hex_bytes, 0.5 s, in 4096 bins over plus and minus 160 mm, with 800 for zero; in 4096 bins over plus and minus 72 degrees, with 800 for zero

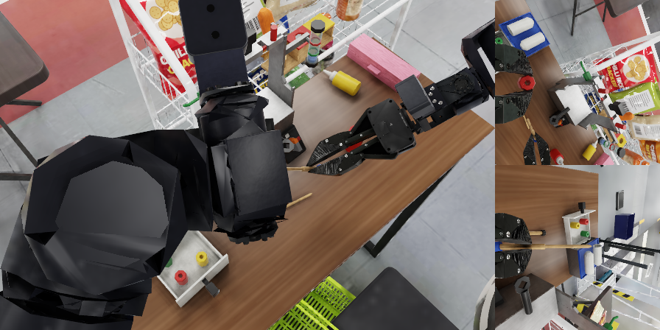R 109 631 351, -83 52 -21, -35 -20 91, 7. L -30 445 279, -9 82 57, 99 0 16, 21. Camera 774, -1 87 49, 100 1 0

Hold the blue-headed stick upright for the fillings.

CF88C3BBA71EBD0938FFF800800800800800800FFF
